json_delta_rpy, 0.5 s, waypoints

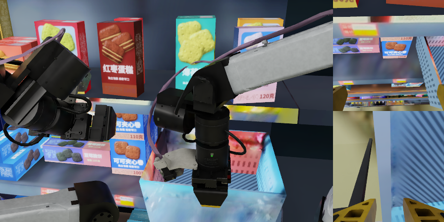R 102 -2 96, 13 -3 -99, 99 1 13, 28. L 107 250 228, 85 -5 -53, -3 -100 4, 94. Camera -406 -3 479, 91 16 -38, 17 -99 -1

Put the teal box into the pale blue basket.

{"right": {"position": {"x": 0.0, "y": 2.9, "z": 35.6}, "rotation": {"roll": 1.2, "pitch": -1.1, "yaw": -1.4}, "grip": 0.30}}
